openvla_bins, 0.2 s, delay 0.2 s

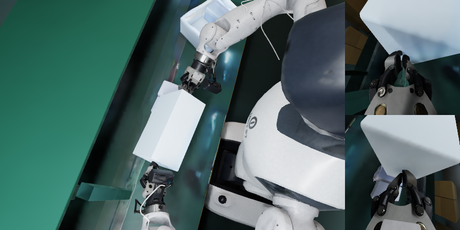R 42 -74 919, -46 85 26, -77 -23 -60, 0. L -71 180 841, -11 -77 63, 91 17 37, 0. Camera 1091, 0 -27 -96

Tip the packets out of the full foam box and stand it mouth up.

127 145 122 117 154 132 0 127 145 123 123 150 108 1
